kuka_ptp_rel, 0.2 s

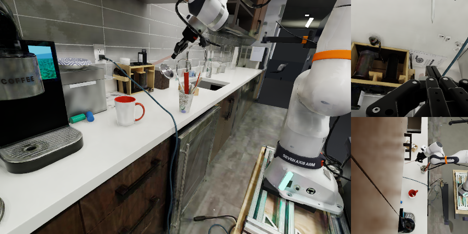R joints 9 -6 -27 -123 28 150 -53, 629 -182 487, 58 8 -81, -21 98 -6, 3. Camera 91 629 554, 47 -78 -40, -83 -55 9

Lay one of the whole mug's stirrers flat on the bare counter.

PTP_REL {A1 0.30, A2 0.61, A3 -1.66, A4 -0.97, A5 6.73, A6 2.34, A7 -6.22}
GRIP(0.0)
